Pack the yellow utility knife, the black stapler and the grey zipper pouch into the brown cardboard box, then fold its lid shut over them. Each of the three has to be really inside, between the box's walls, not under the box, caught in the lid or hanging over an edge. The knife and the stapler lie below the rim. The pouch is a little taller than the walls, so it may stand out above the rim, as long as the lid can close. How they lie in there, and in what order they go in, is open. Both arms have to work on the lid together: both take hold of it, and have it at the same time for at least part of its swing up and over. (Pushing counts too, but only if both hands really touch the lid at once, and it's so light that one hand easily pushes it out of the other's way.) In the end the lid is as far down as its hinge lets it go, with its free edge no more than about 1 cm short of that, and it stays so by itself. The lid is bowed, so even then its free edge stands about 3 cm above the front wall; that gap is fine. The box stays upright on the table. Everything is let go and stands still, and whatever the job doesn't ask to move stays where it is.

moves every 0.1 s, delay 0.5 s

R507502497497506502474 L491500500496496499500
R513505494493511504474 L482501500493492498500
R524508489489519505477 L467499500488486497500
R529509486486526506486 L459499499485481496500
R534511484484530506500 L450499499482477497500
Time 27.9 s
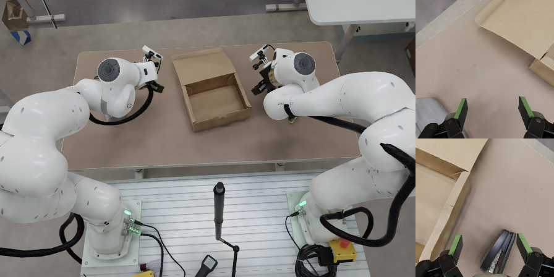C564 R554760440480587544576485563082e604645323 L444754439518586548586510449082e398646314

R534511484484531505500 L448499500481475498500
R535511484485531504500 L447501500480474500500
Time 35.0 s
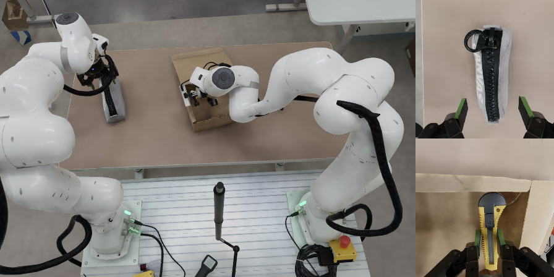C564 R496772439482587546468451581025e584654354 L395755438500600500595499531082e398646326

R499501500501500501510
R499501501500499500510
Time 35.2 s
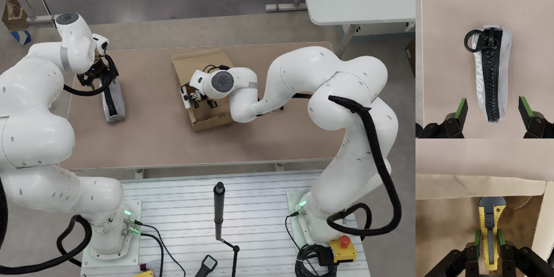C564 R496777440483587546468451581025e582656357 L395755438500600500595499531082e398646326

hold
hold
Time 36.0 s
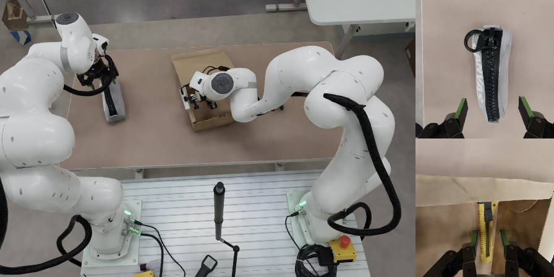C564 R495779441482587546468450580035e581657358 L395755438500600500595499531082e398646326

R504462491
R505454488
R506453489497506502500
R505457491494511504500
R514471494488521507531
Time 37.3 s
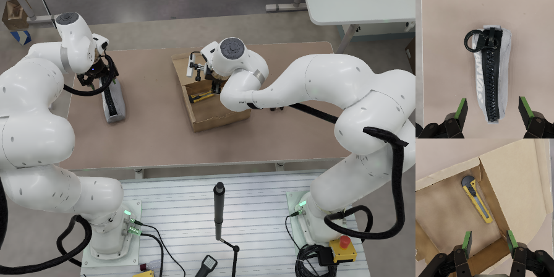C564 R509752437487593533519469593059e592647337 L395755438500600500595499531082e398646326

R561516497491524502500
R558519498490528501500
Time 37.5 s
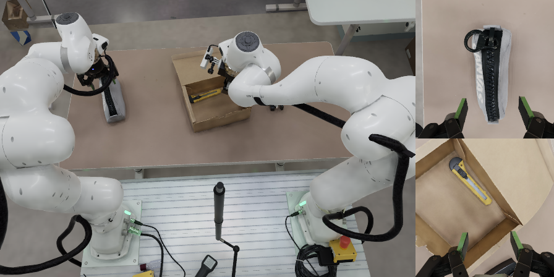C564 R522753436490596527539478590066e596646333 L395755438500600500595499531082e398646326

R554521497489532501500
R536520498490531500500
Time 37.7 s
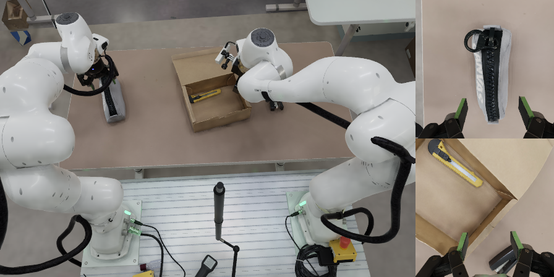C564 R535756436492597523554485583066e598645330 L395755438500600500595499531082e398646326

R522519500491529499500
R506513500494520499500
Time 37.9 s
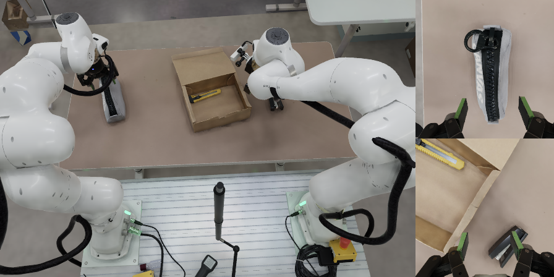C564 R549759436494598518568491573066e600645329 L395755438500600500595499531082e398646326

R503509501497512499500
R500503499499505499500
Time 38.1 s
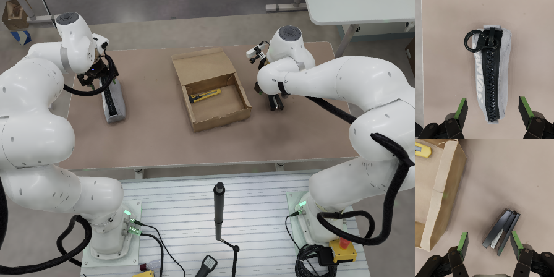C564 R561764435496599511583497556066e601645329 L395755438500600500595499531082e398646326

hold
hold
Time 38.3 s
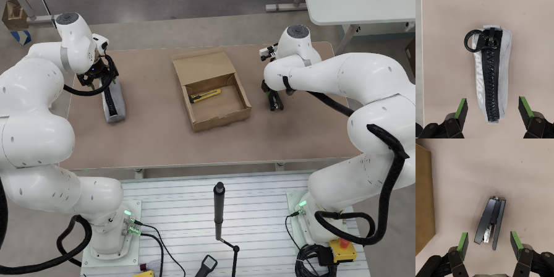C564 R568768435498600504593500536066e601646333 L395755438500600500595499531082e398646326

hold
hold
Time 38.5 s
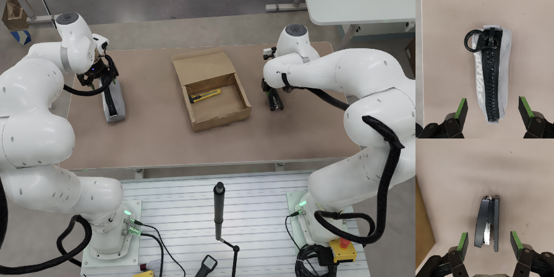C564 R570771435500600501597500523066e600646336 L395755438500600500595499531082e398646326

hold
R499509500500503501500
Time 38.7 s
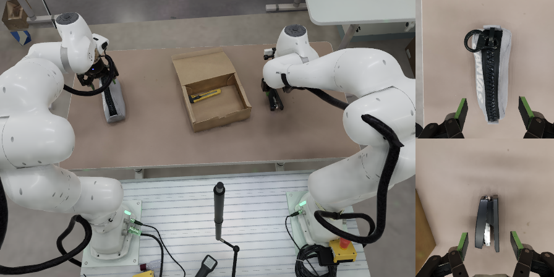C564 R570771435500600500598500521066e600646337 L395755438500600500595499531082e398646326

R499519499500505501500
R499525500
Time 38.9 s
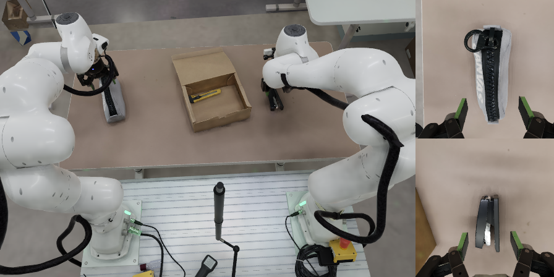C564 R570771435500600500598499521066e600646337 L395755438500600500595499531082e398646326

R499522501
R499513501
R500509500
R500506500501500499493
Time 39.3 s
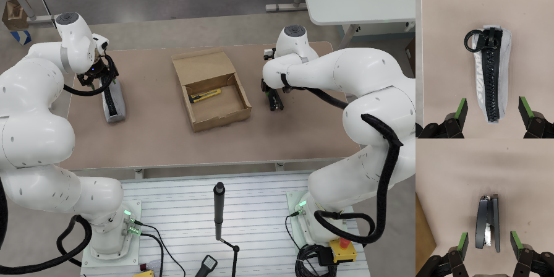C564 R570773435500600500598500518066e600646338 L395755438500600500595499531082e398646326

R500504500501500499493
R499502500500500500460
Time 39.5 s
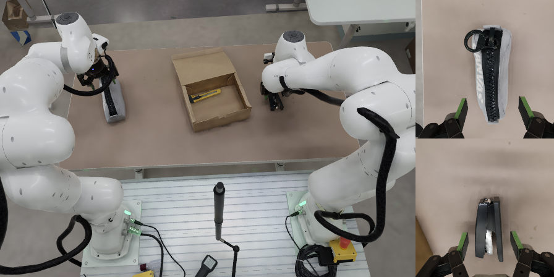C564 R569778434500600499599500517066e599647340 L395755438500600500595499531082e398646326

R499501500500500501460
R499500501500500500460
